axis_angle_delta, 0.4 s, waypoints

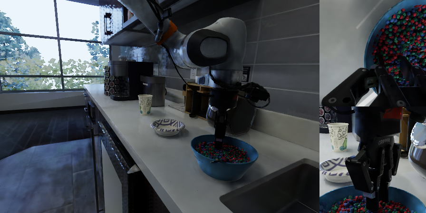R 501 -379 58, 0 0 -100, -99 -16 0, 30. Camera -10 -441 275, 86 45 -22, 47 -88 3

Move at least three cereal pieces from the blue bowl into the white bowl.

position: 0.0 0.0 -0.1; rotation: 0.66 0.31 0.69 0.5; gripper: 0.0
